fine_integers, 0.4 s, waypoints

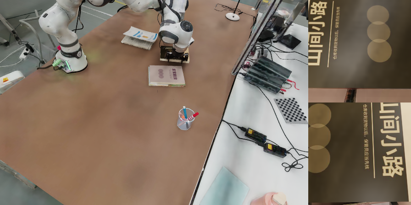R 582 -196 55, -14 29 -95, 91 42 0, 88. L 510 -46 70, 19 -41 -89, -91 -42 0, 0. Camera 851 -1164 881, -22 56 -80, 89 46 8
58248,-19627,5525,-15422,-24041,-2472,8760,51027,-4604,7015,23861,-15271,5640,0

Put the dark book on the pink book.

58807,-27222,5525,-14732,-24191,-2582,8760,52966,-14862,7015,23747,-15134,6061,14
